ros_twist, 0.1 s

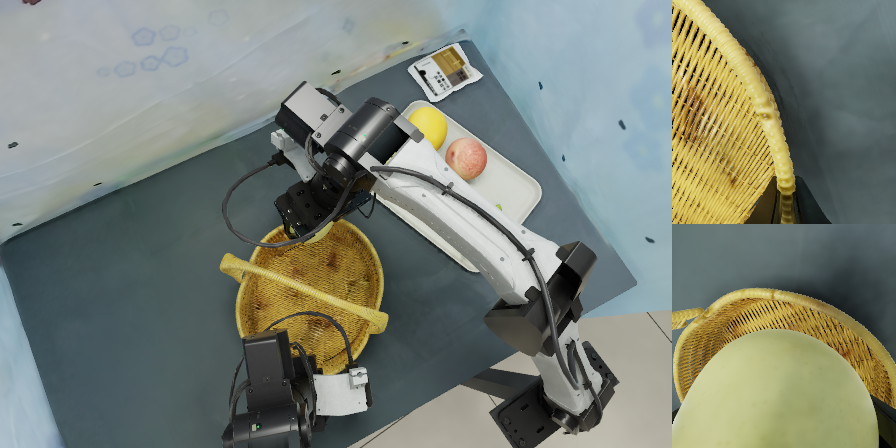R 441 -41 176, 5 38 -92, 8 -92 -38, 76. L 248 84 77, 4 -27 -96, -90 40 -15, 7. Camera 275 23 841, 20 -13 -97, -55 -84 0

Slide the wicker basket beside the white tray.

right_twist: {linear: {x: 0.000, y: 0.000, z: 0.000}, angular: {x: 0.00, y: 0.00, z: 0.00}}
right_gripper: {position: 0.071}
left_twist: {linear: {x: 0.000, y: 0.000, z: 0.000}, angular: {x: 0.00, y: 0.00, z: 0.00}}
left_gripper: {position: 0.001}
